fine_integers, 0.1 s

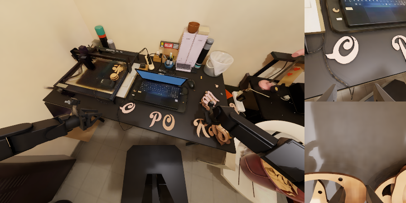R 396 -339 62, 0 -1 -100, -10 -99 1, 21. L 402 310 203, 61 -53 -58, -50 -83 23, 38. Base. Camera 217 27 644, 50 -1 -86, 0 -100 1
39597,-33919,6199,31270,-1636,-48,2094,40185,31023,20339,24038,-5217,11042,3768,0,0,0

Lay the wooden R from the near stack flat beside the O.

40416,-28098,5412,31135,-3030,45,1030,40178,31019,20324,24024,-5229,11065,3868,0,0,2
